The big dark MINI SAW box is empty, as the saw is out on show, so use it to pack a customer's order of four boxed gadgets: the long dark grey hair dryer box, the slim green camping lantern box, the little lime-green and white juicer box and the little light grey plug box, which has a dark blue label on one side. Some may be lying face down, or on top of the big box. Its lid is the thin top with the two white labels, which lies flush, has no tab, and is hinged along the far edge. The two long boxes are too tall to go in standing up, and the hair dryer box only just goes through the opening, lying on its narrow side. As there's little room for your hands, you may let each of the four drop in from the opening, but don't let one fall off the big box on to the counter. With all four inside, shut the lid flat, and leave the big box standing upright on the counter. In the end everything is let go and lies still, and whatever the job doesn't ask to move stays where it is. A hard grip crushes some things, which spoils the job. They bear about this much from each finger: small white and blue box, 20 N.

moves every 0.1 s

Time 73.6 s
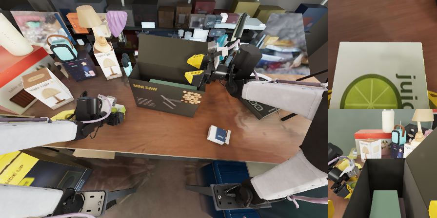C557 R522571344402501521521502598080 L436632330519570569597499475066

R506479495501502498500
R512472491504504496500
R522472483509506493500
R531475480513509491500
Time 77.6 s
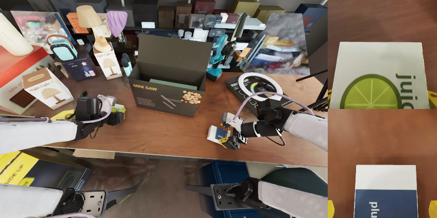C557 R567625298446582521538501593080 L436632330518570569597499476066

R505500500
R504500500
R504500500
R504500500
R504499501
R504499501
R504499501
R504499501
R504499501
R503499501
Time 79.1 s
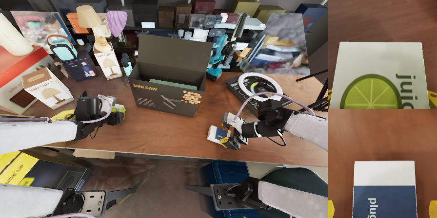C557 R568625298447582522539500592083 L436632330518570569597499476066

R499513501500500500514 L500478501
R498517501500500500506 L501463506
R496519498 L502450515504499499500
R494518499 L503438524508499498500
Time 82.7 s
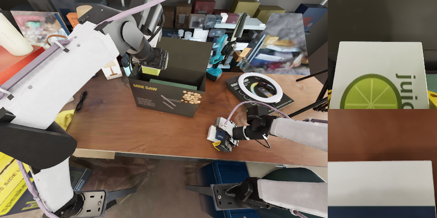C557 R566637300447582522539500592093 L491570353518572567597499475066

L513520506502497499500
L503522505502497499500
L497518500501497500500
L496504498503498498500
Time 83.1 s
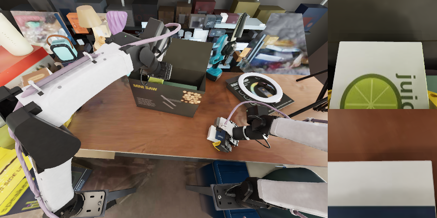C557 R566637300447582522539500592093 L494585355516574565597501476066

L496490498505498497500
L497483498506498496500
L497483498506498496500
L497485498505498497500
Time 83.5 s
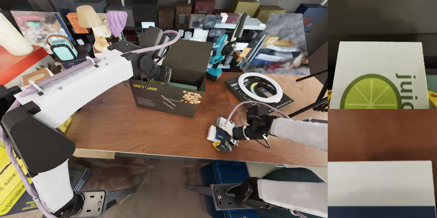C557 R566637300447582522539500592093 L494588355516573566597500476066

L497487498504498497500
L498486499504498497500
L498487499504498497500
L498488499504498498500
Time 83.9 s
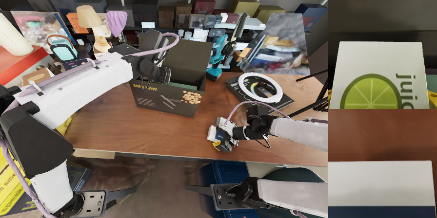C557 R566637300447582522539500592093 L494589355516572567597500477066

L498488498503499498500
L498488498503499498500
L498487498503499499500
L498488498
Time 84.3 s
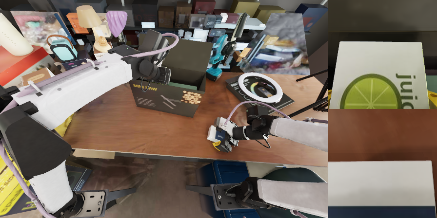C557 R566637300447582522539500592093 L494589355517572568597499477066

L498488498
L498487498
L498488498
L498487498
L498487498
L498487498
L498488498
L498488498
L498488498
L498488499
L498488499
L499489499
L499489499
L499489499
L500490499
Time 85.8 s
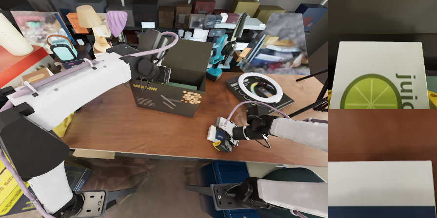C557 R566637300447582522539500592093 L493587355516571569597499477066

L500493499
L501497500
hold
hold
hold
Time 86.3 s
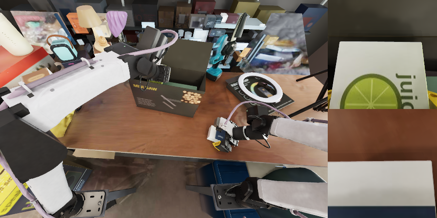C557 R566637300447582522539500592093 L493586355517570569597499477066

R499500500500500500495 L501500500500500499515
R499500500500500500495 L501500500500500499515
R500500500500500500495 L500500500499500500509
R500500499500500500495
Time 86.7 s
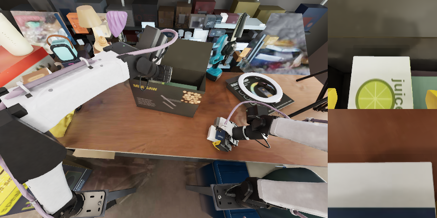C557 R566637300447582522539500592087 L493585355517570569597499477080

R500500499500500500495 L501502501
R500500500500500500495 L502501502
R500500500500500500495 L502501502
R500500499500500500495 L502501502
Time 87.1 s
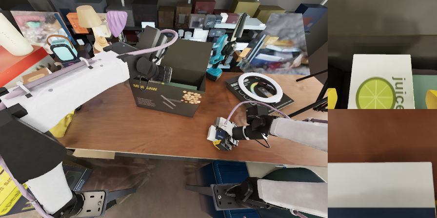C557 R566637300447582522539500592079 L493586354516570569597500477080

R500500499500500500495 L502500502
R500500500500500500495 L502501502
R500500499500500500495 L502501502
R500500499500500500495 L502501502
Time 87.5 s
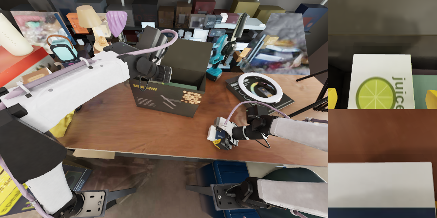C557 R566637300447582522539500592073 L493586354516570569597500477080

R500500499500500500495 L502501502
R500500500500500500495 L502501502
R500500500500500500495 L502500502
R500500500500500500495 L502501502
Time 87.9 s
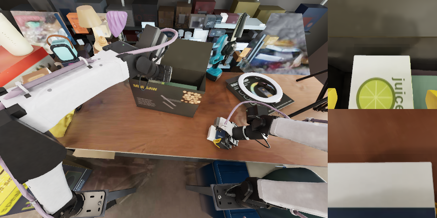C557 R566637300447582522539500592066 L493585354517570569597499477080

R500500499500500500495 L502503502
R500500499500500500495 L501505501
R500500499500500500495 L501505501
R500500499500500500495 L501505501
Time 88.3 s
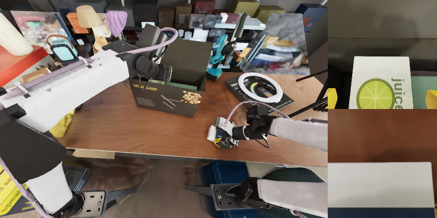C557 R566637300447582522539500592061 L493584355517570569597499477080

L501505501
L501505501
L501505501
L501505501
L501505501
L501496501
L501486501
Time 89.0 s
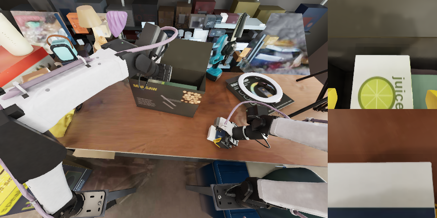C557 R566637300447582522539500592060 L493584354516571569597499478080

L501478502
L501478502
L491484500498499500500
L482489498496498501500
